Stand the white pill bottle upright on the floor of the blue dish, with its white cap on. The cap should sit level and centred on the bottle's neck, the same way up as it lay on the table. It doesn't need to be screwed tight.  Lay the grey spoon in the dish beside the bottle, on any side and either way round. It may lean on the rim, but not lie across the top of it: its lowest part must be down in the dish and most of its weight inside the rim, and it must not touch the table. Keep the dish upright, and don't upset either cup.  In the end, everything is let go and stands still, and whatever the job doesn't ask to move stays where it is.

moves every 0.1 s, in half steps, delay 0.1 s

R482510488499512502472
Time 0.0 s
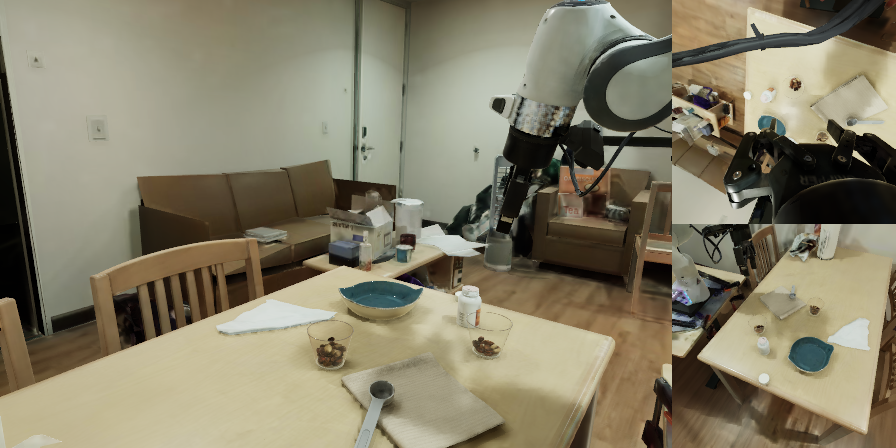C513 R576546445492594534460528413088e673450357

R467522478497522505472
R442536462496538507475
R420548451496548509485
R404556445494558510495
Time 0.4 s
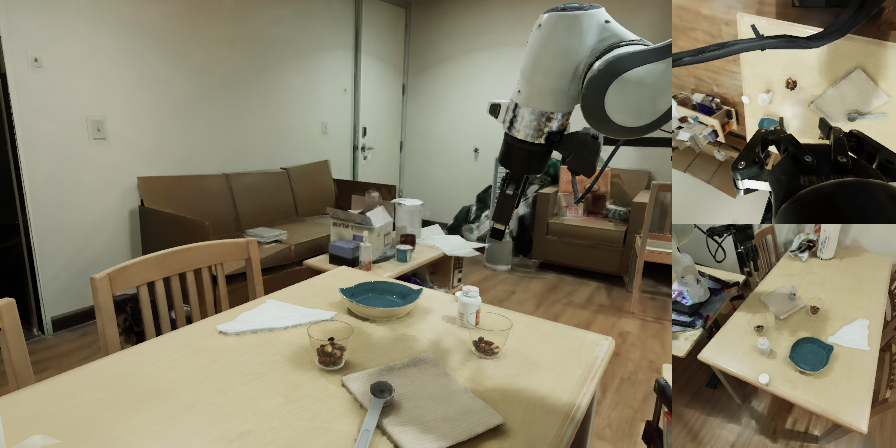C513 R572549441494594534449526418062e670449358

R394560446493564512500
R388562447491566513500
R386564448491568513500
R384564448489570513500
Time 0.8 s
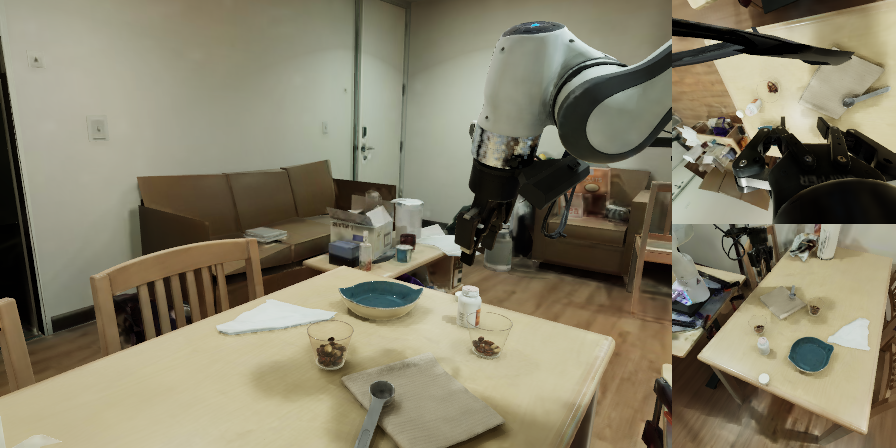C513 R559558431498594533425521437059e658447363

R384566448491570513500
R387566450491570511500
R389568451492570508500
R391572451492570508500
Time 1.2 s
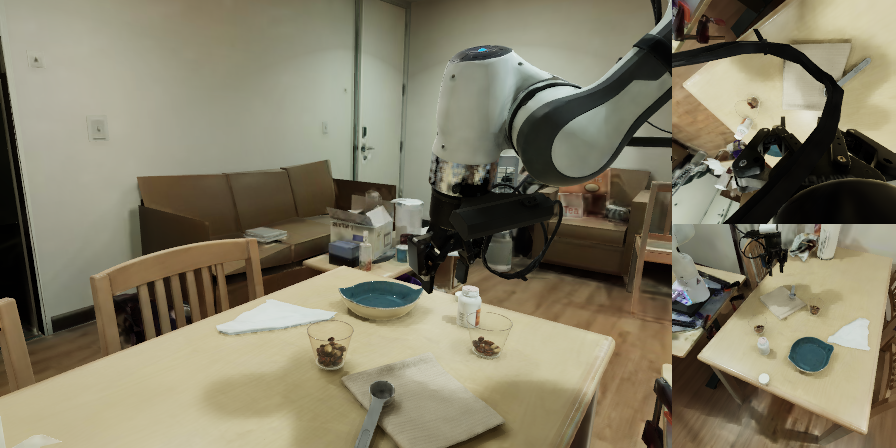C513 R543567420501596529407511466059e642447372

R392574453492570508500
R396580452492568508500
R398586451492568508500
R412586458493562506500
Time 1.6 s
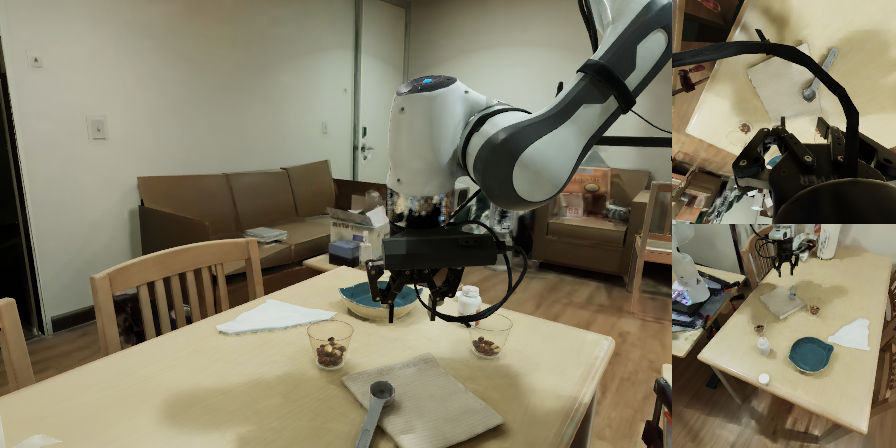C513 R529578412503597524400504499059e627451384

R427586466493556506500
R448574483497546503500
R464564495499538502500
R474538505501524502500
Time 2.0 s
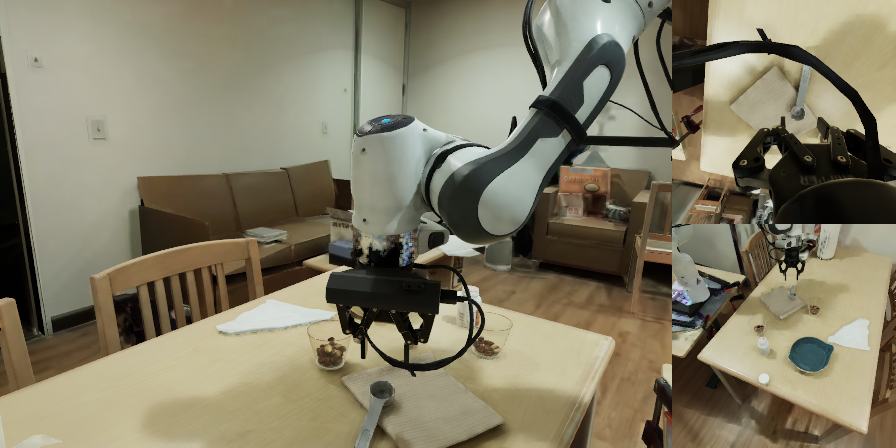C513 R521589406505598519403501524059e615457392

R481518507502514501500
R483504507502506501500
R485498506
R487496506
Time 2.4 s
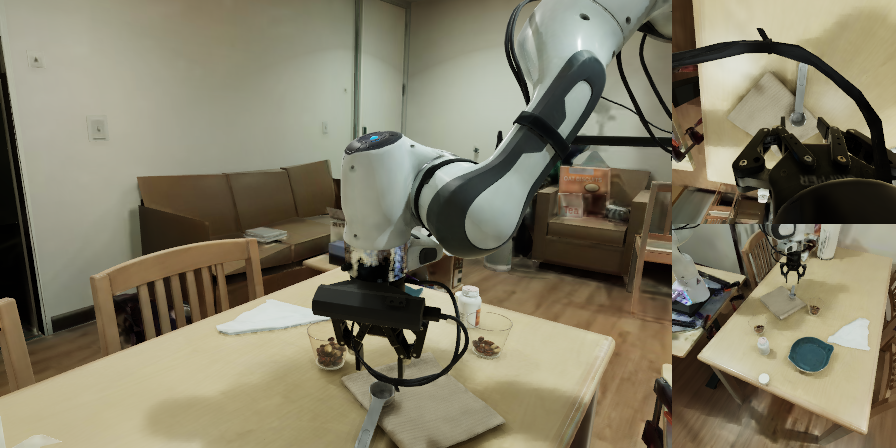C513 R519594406507598517406501533059e611460395

R489498507
R493500506
R497502503
hold
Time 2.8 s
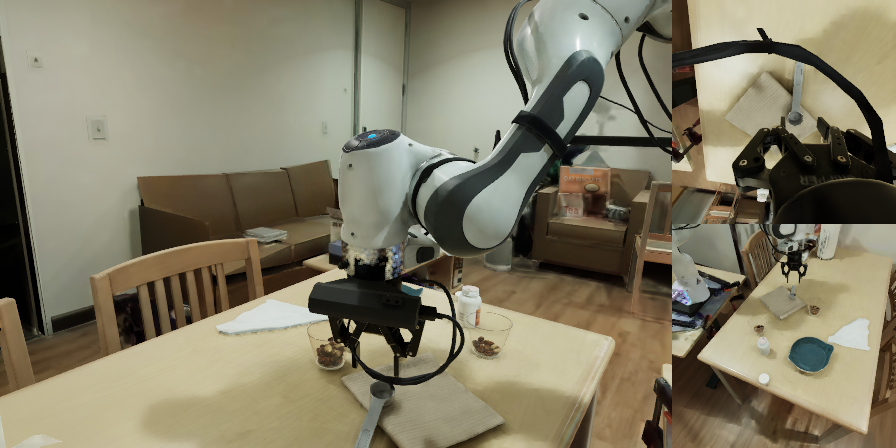C513 R518594406506598518406500534059e611460394

hold
hold
hold
R502498501
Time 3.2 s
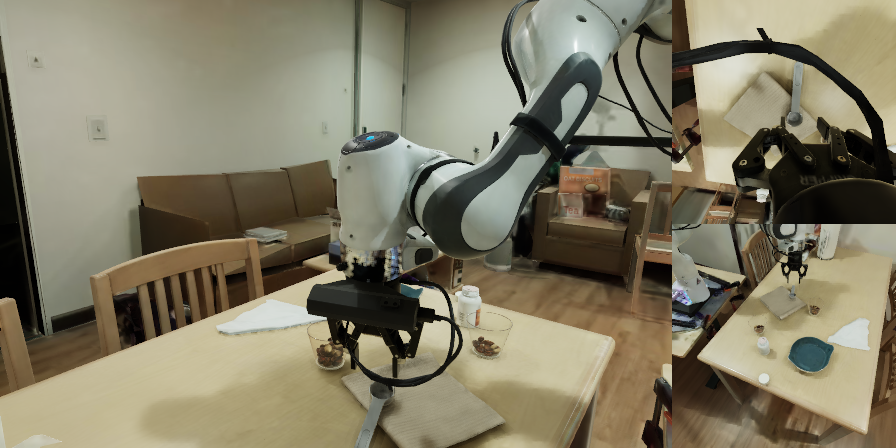C513 R518594406506598518406500534059e610461395

hold
hold
hold
hold
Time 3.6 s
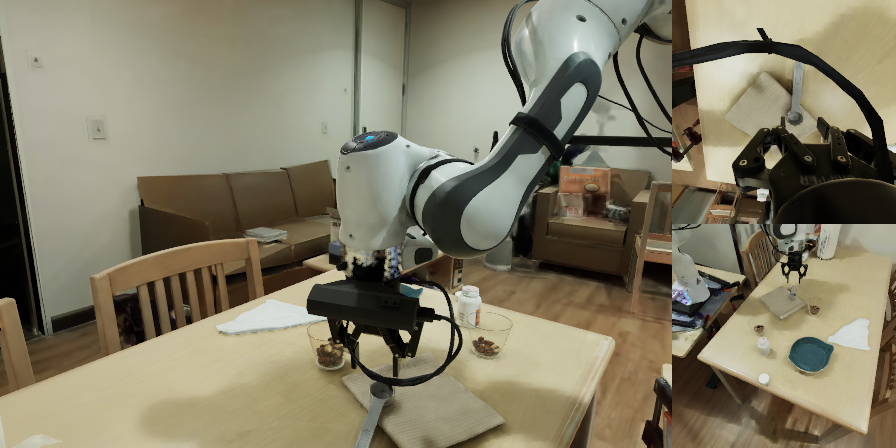C513 R518594406507598518406500534059e610461395

R502520499
R501542498502502499500
R501568496
R498584494
R492580494499502502500
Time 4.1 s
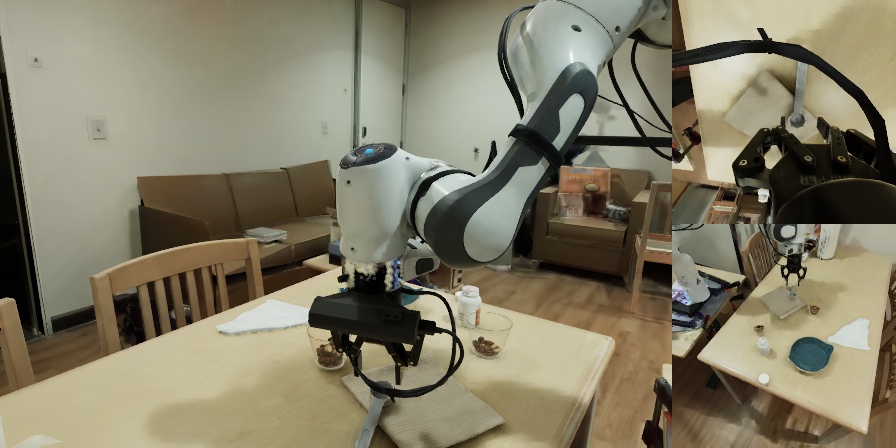C513 R519599407509598520406501534059e608463395

R490570494
R486554495
R486540495
R486524495
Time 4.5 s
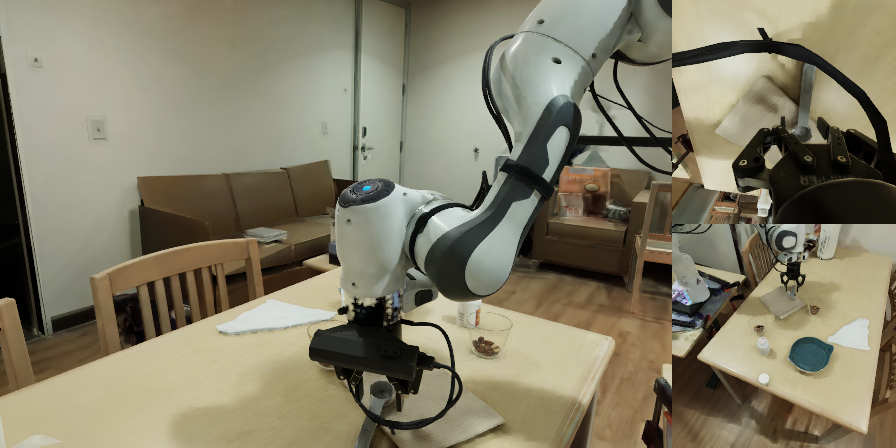C513 R520609406510597520406502535059e603467397

R487514497
R489506497
R489504497
R491504496
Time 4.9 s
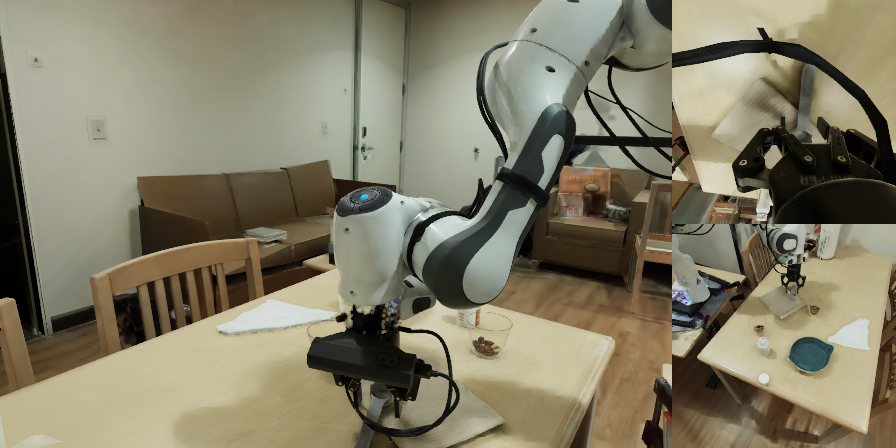C513 R519611406510597520406502535059e601469398

R493504496
R495504497
R499504498
R501502498
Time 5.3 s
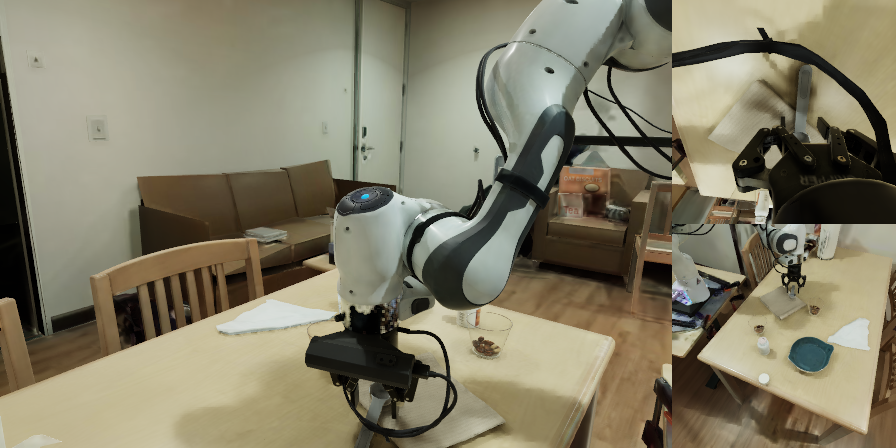C513 R518612406508598520406500535059e601469398

hold
hold
hold
R504498499
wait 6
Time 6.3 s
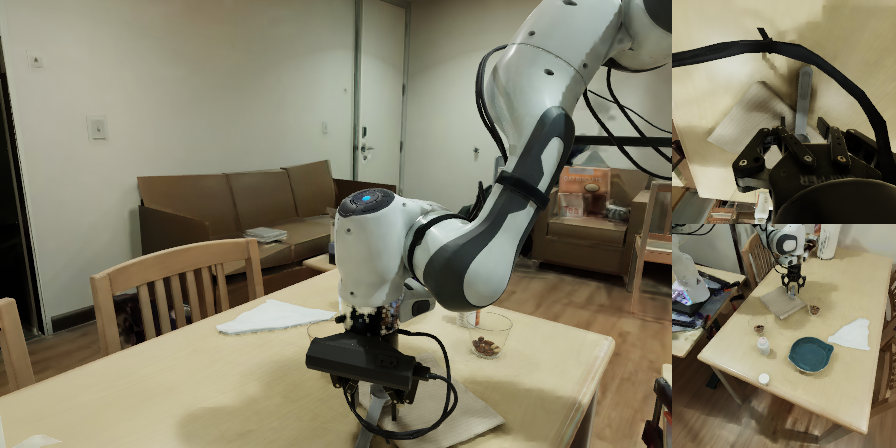C513 R518612406508598519406500535059e601469398

hold
hold
hold
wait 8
R500500500500502500460
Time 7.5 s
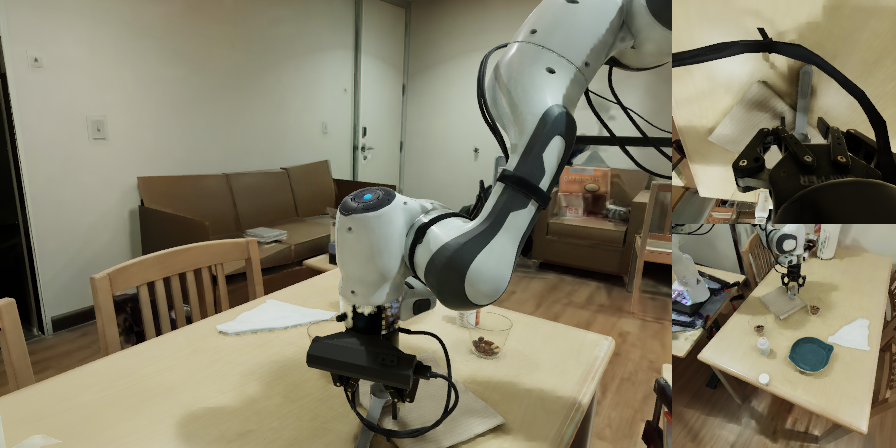C513 R518612406507598520406500535059e601469398

R500500500500502500460
R500500500500500500460
R500500500500500500460
R500500500500500500464
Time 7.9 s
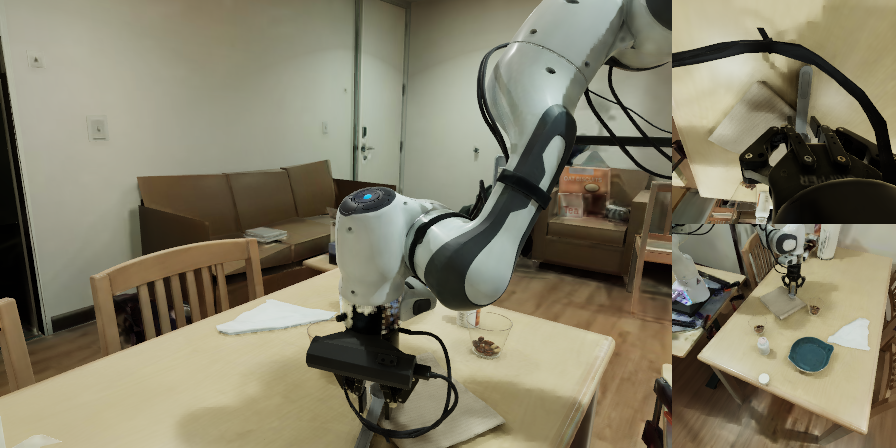C513 R518612406507598520407500536031e601469398

R500500500500500500474
R500500500500500500479
R500500500500500500479
R500500500500500500479
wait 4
R501476504498496501490
R500452508496494499490
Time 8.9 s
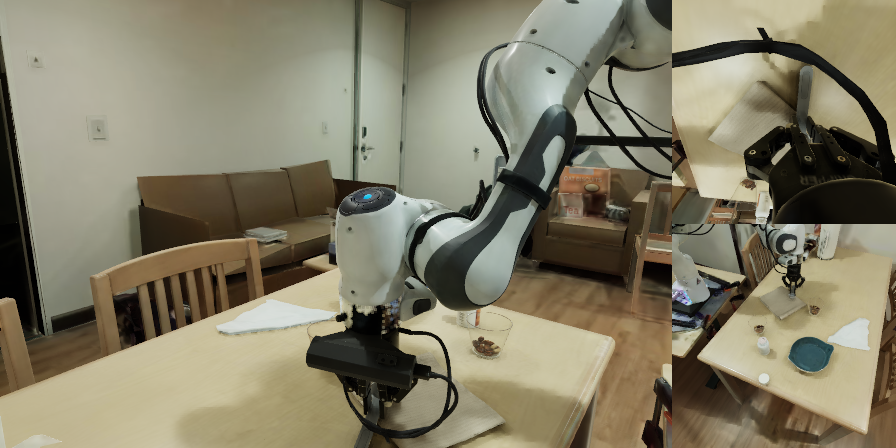C513 R518611406507598520407500536020e602468398

R505424528492488500490
R515404546489484499490
R526404582489482497490
R535412607486480495490
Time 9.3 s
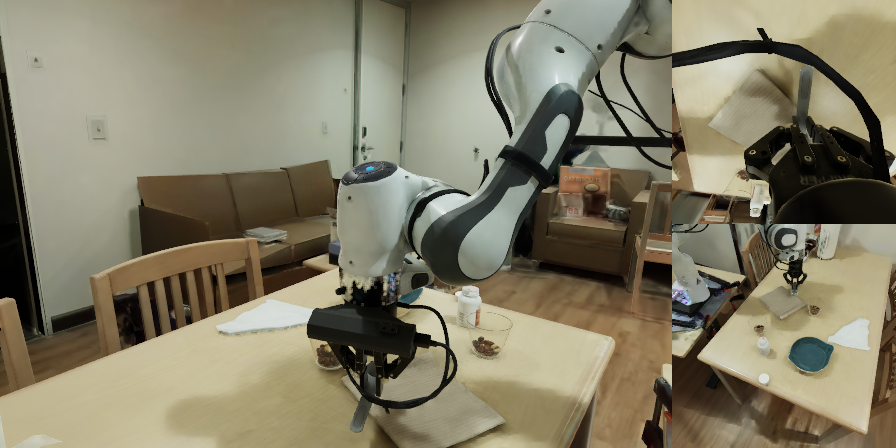C513 R517602410505598517405499531020e607464398

R540436626484478496490
R542456632484476496490
R540476632482476496490
R536488631482474496490
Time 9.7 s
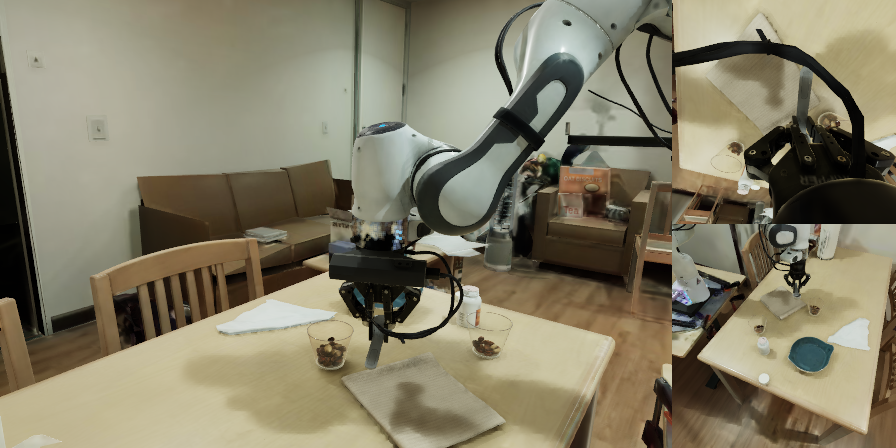C513 R522592431503599513403500522020e615460401

R525494632481474499490
R518498636481476499490
R514506637481476499490
R511512640479476498490
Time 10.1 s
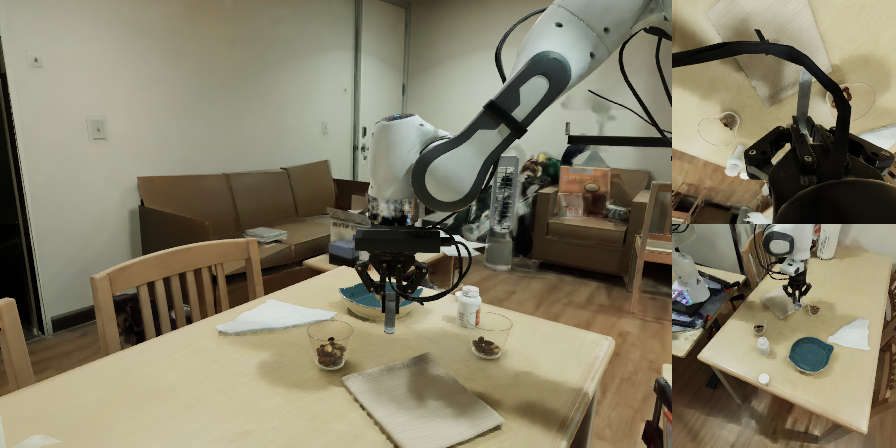C513 R528589450502600509401501512020e620460406

R508516643479476498490
R506516645477476500490
R505518648477476500490
R505520648477476500490
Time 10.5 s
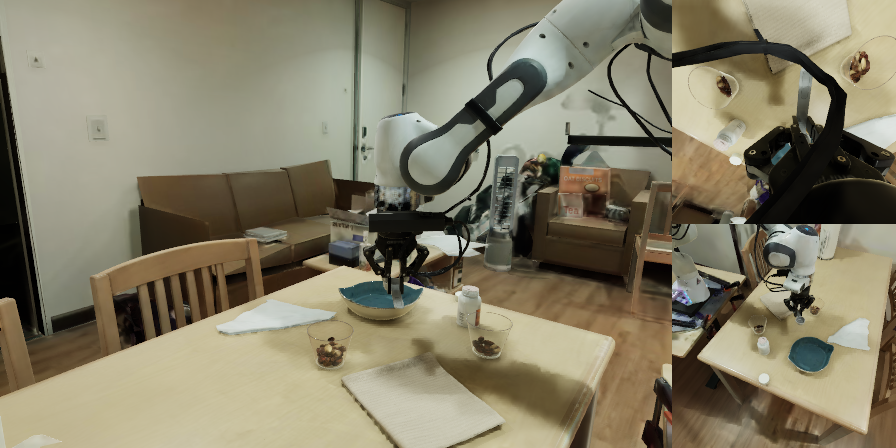C513 R534588474503600503400503500020e621465417

R503526650478476502490
R503530650478476502490
R502542646478476502490
R501552643478478502490
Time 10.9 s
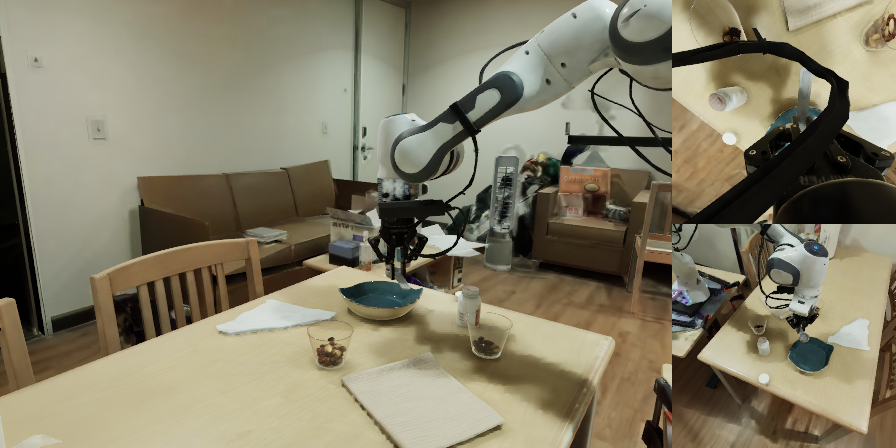C513 R538589496504600497401504489020e620475428

R494574607478480504490
R489594573480482503490
R484598540483486505490
R482590519485488504490
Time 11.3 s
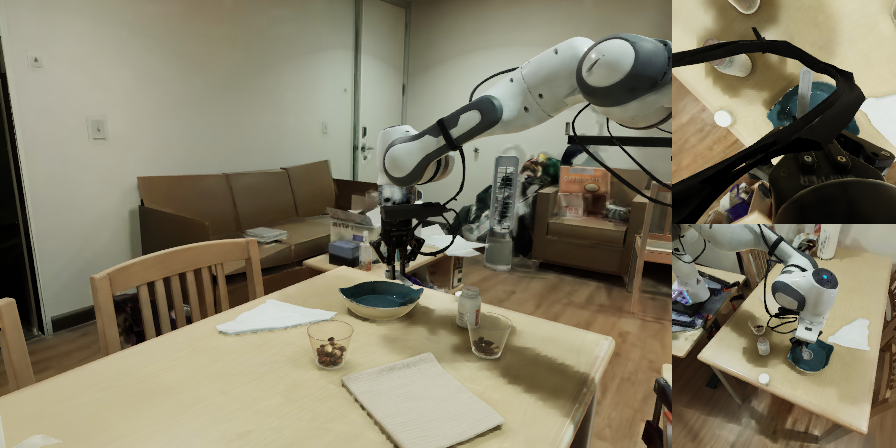C513 R540595511505599491402503480020e618488437

R486570510488492503490
R488552508490494503490
R489532507492496502490
R491520506494496502490
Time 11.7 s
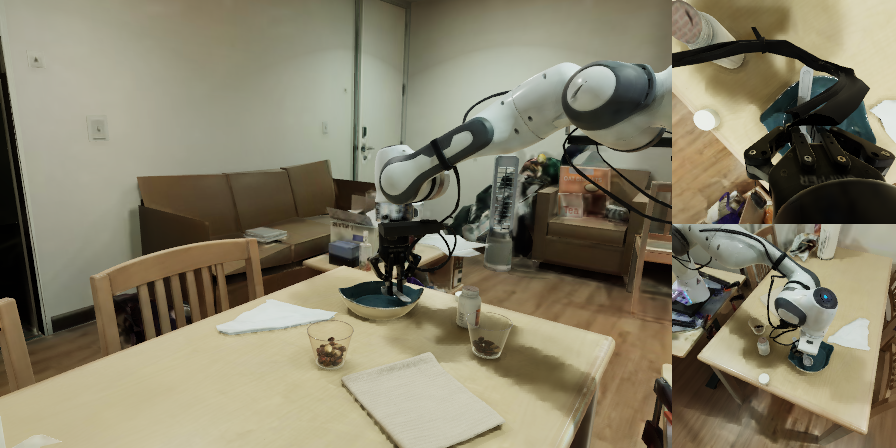C513 R539607512504599487403501477020e616497441

R493514506494496500490
R497512503494498500490
R497514503494498500490
R499514502
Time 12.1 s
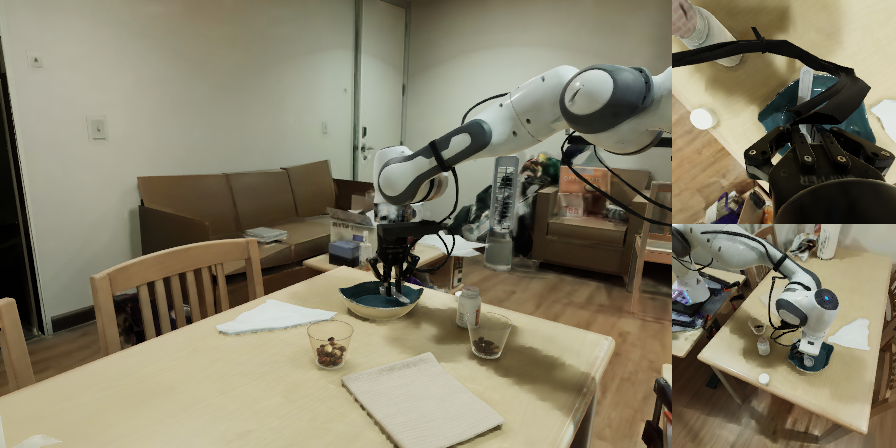C513 R539607512504599487403501476020e615499441

R497514505
R498508507
R497502505
R497498503
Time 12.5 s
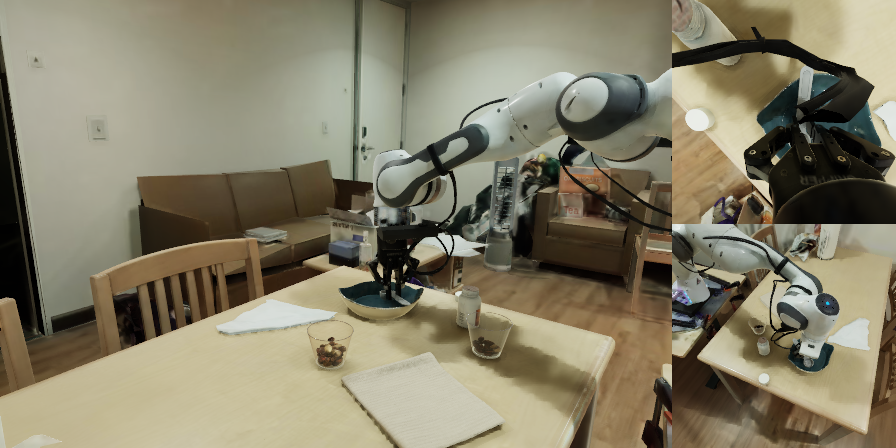C513 R539609513504599484403500475020e614501442

R498496501
hold
hold
hold
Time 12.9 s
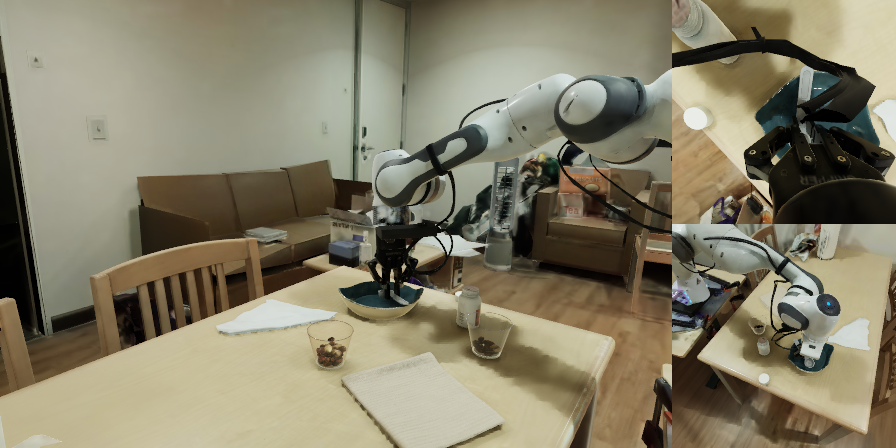C513 R538609513504599484403500475020e614502442

R504498499
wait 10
R501498498500500500524
R501498498500500500524
R501498498500500500524
R501498498500500500515
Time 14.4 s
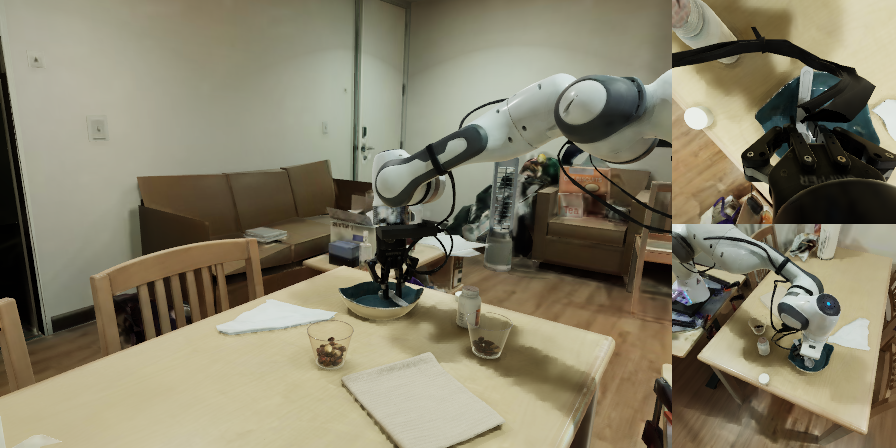C513 R538609513504599484403500475029e614502442

R502500499500500500505
hold
hold
hold
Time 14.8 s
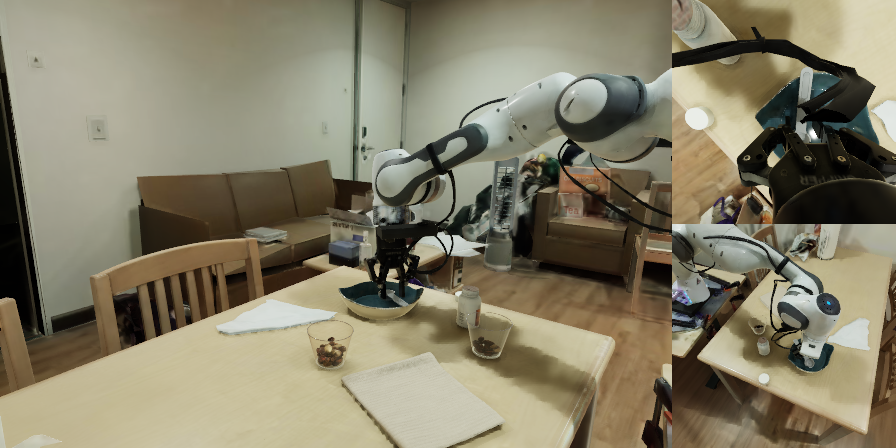C513 R538609513504599484403500475044e614501442

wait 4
R500476500502500501500
R501450498504500501500
R516420491507500502500
R530396481509500502500
R564396462511500503500
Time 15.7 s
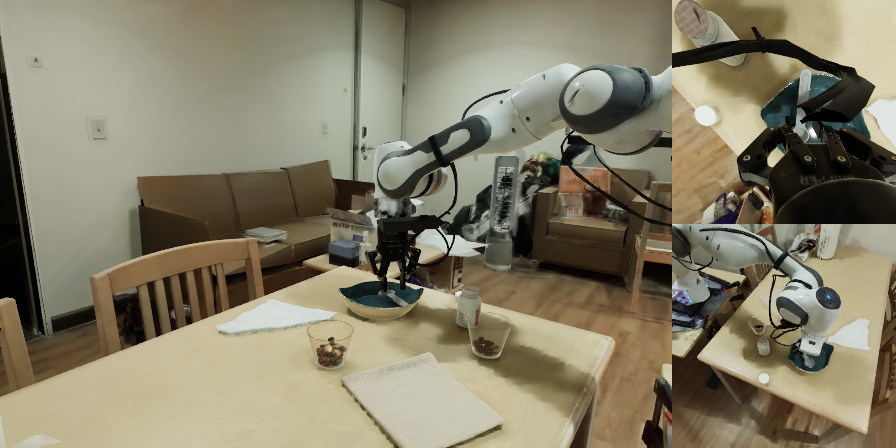C513 R539604513504599486403500475044e615498441

R591404444511500503500
R618434424511500503532
R636458411511500503532
R640480404511498503528
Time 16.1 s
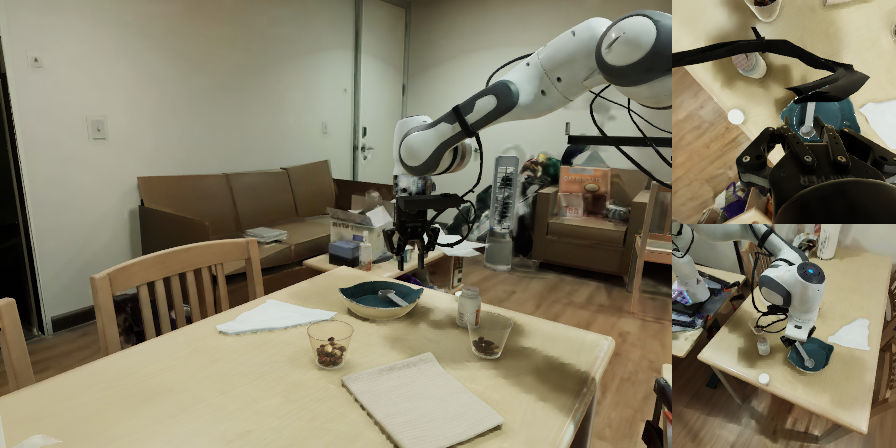C513 R548590510502600491403500476047e623480434

R636492405511496503519
R615494413511496503510
R597494424511496503500
R569494442509496504500
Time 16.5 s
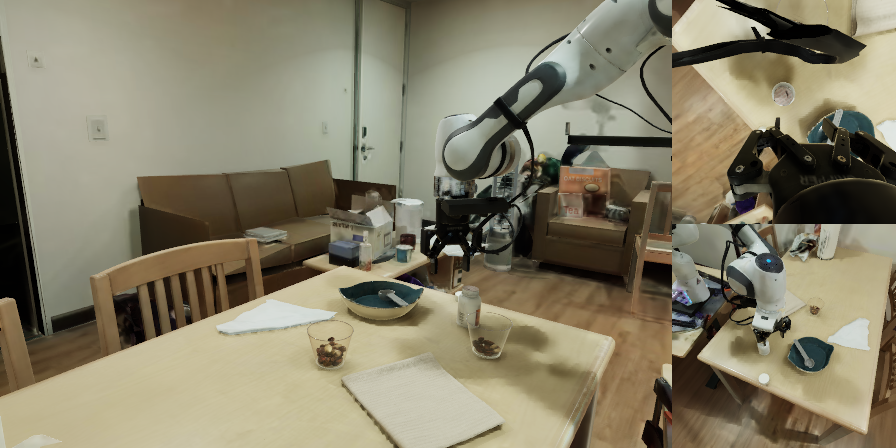C513 R571589498501600496403500477075e635463421

R548494456509494504500
R522492475507494502500
R503492489505494503500
R489490499503494503500
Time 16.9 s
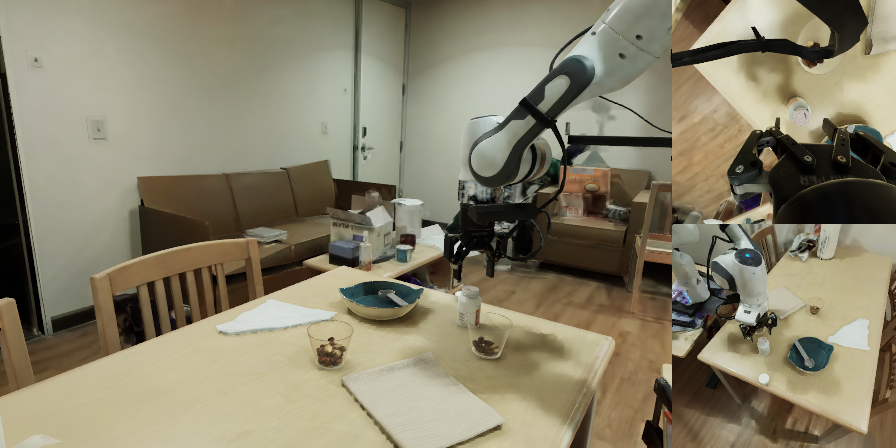C513 R580590491502600498403501477075e638457414

R485490506503494503500
R482492509504494505500
R482492509504494505500
R485494506
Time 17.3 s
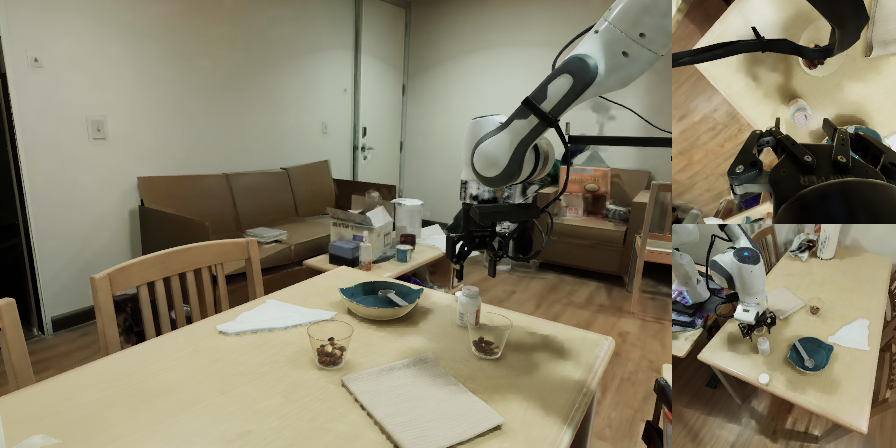C513 R580589490501600499403501476075e638456413

R488494503
R492496502
R497498503
hold
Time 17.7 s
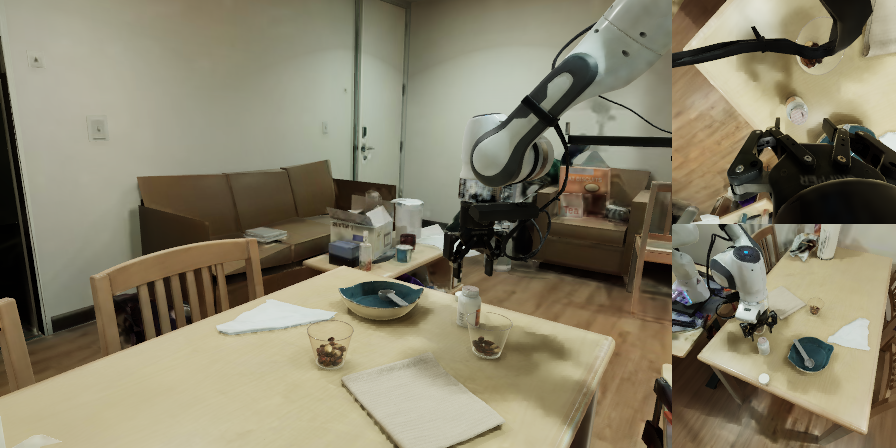C513 R579588491500600500403500475075e639456413

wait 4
R498522501
R498542501
R498568501
R500588500
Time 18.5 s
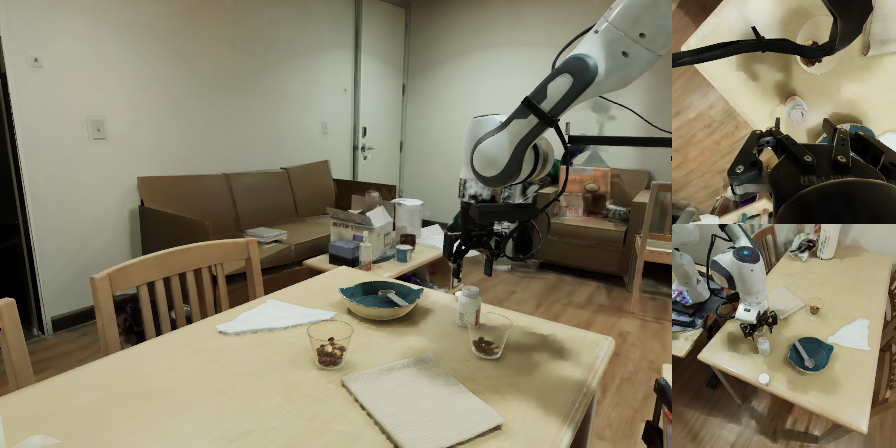C513 R579590491499600500403499475075e639457414

R502588501
R502578501
R502562501
R501550502503502495500
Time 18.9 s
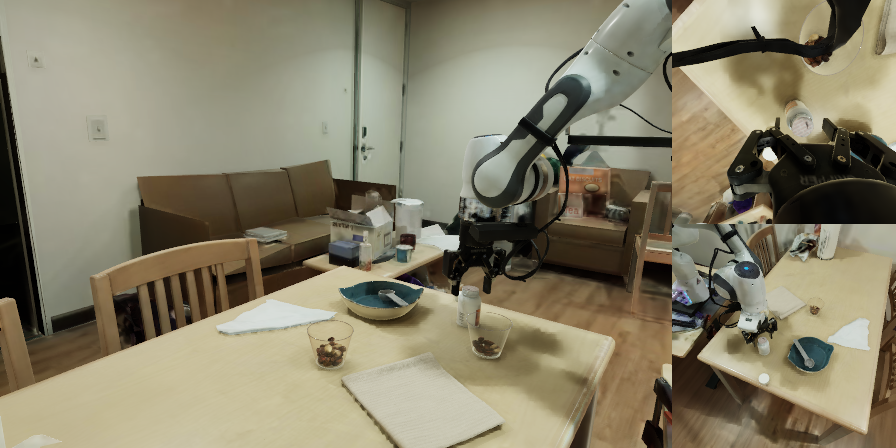C513 R579600490498600499403497474075e638460419

R501534504503504495500
R501524504503504495500
R502518506503502495500
R502514506503502495500
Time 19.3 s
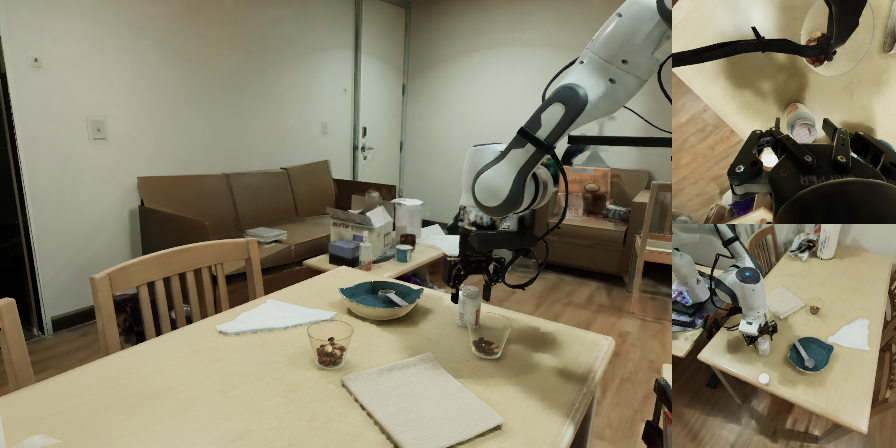C513 R579603490498600499403497474075e637462421

R502514506503502495500
R499514504
R497510505
R497506505
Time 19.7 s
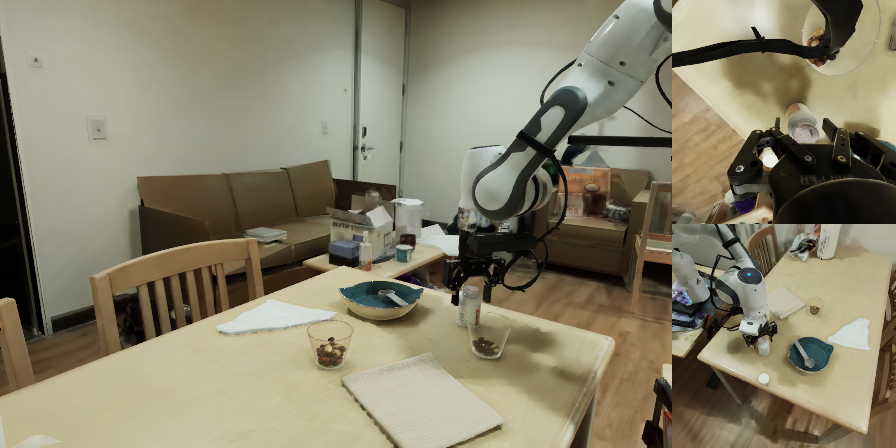C513 R579604490499600500403499475075e636462421

R499502504
hold
hold
hold
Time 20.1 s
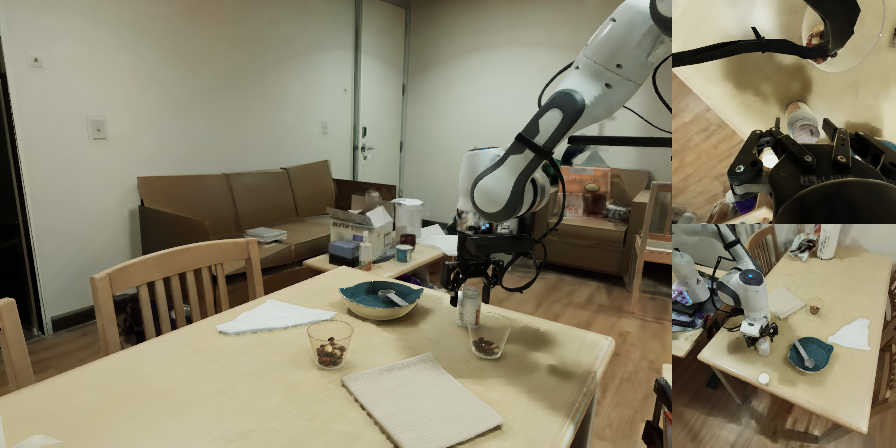C513 R579605491500600500403500475075e635463422

hold
hold
R501498498500500500460
R501498498500500500460
R501498498500500500460
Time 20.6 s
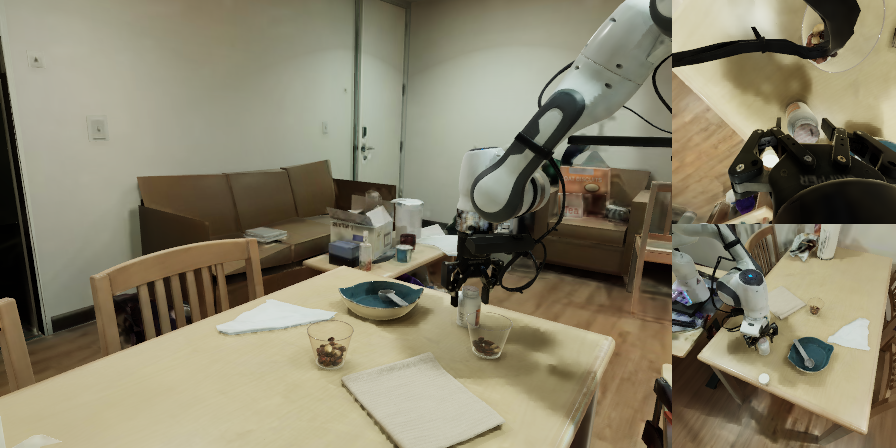C513 R579605491500600500403500475067e635463422

R501498498500500500460
R501498498500500500460
R501500498500500500460
R501500498500500500460
